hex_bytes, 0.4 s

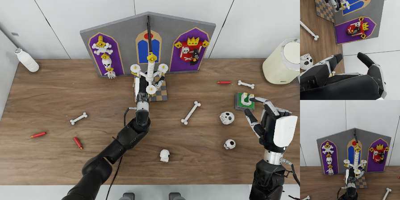R 321 601 249, -42 37 83, 11 -89 45, 32, tips -9 128 179, -6 181 173, -12 129 110, -34 125 105, -51 127 109. L 49 742 446, 89 -21 42, -45 -13 89, 8, tips 50 143 167, 46 171 161, 41 131 105, 62 128 97, 78 128 96. Camera 849, 0 91 41, 100 0 0

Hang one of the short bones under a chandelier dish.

6EB7CA8C48EC7A189ECDA80C8367F280B7CC7F48008008008008008008008008008187FA7F47FE8097E5B4081A7AC81781A853818800800800800800800800800800
